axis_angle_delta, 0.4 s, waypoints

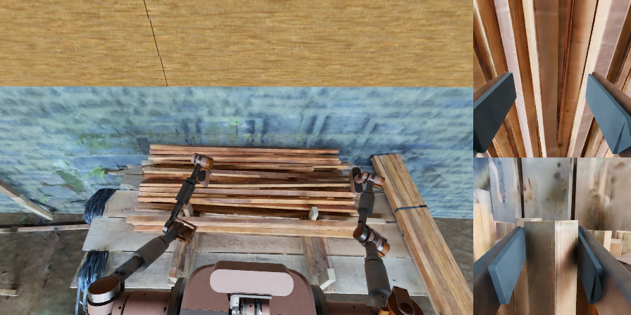R 743 -644 139, 42 -24 -88, -91 -4 -42, 35. L 690 230 216, 26 -9 -96, 97 2 26, 54. Camera -53 18 1327, 63 4 -77, 5 -100 -1

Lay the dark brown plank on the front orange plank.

right position: -1.3 0.2 4.9; rotation: -0.17 -0.98 -0.01 12.2; gripper: 0.0
left position: -0.1 -0.2 -0.1; rotation: -0.63 0.32 -0.71 0.2; gripper: 5.4
